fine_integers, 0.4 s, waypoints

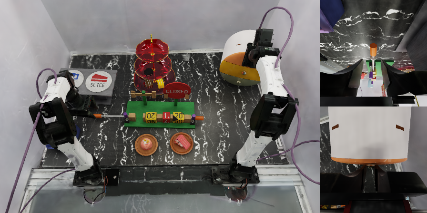R 467 -405 208, 67 -24 -71, -32 -95 2, 21. L 294 344 81, -2 -11 -99, 100 -4 -1, 45. Camera -189 3 940, 51 1 -86, -1 -100 -2
46723,-40465,20817,27456,-4371,11340,2083,29423,34433,8118,22089,21341,-1327,4473

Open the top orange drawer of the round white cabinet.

43563,-39521,20814,27472,-4373,11329,0,29423,34433,8121,22086,21337,-1309,4402
